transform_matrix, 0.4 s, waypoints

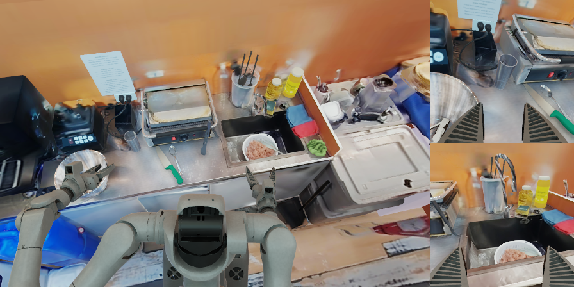R 342 -261 356, 94 -1 -35, -1 -100 0, 119. L 322 462 400, 75 -20 -63, -7 -97 22, 59. Camera -161 -30 1450, 51 -1 -86, 1 -100 2
right matrix: 0.347 -0.013 0.938 0.342 -0.005 -1.000 -0.012 -0.261 0.938 0.000 -0.347 0.356; gripper: 0.119
left matrix: 0.654 -0.073 0.753 0.322 0.121 -0.972 -0.200 0.462 0.747 0.222 -0.627 0.400; gripper: 0.059

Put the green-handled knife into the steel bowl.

left matrix: 0.506 0.097 0.857 0.338 0.229 -0.973 -0.025 0.315 0.831 0.209 -0.515 0.351; gripper: 0.061
